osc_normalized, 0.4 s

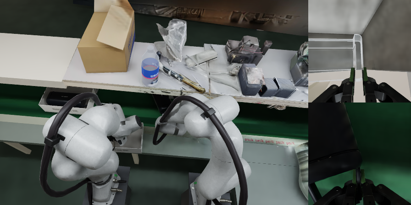R 479 -90 38, 48 8 -87, 18 -98 1, 9. L 182 392 110, -23 80 -55, -96 -27 0, 18. Camera -182 6 1225, 52 4 -85, 9 -100 1

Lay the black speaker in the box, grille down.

[-0.066, -0.002, 0.110, 0.000, 0.000, 0.000, 1.00, 0.001, -0.001, -0.002, 0.000, 0.000, 0.000, 0.99]
